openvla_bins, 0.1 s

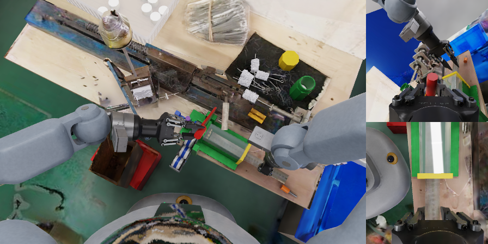R 251 134 968, 2 28 96, 51 -83 23, 30. L 48 26 865, 96 6 28, -19 87 45, 26. Camera 1044, 0 -27 -96

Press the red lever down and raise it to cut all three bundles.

126 127 128 128 128 128 36 132 120 127 117 127 125 61
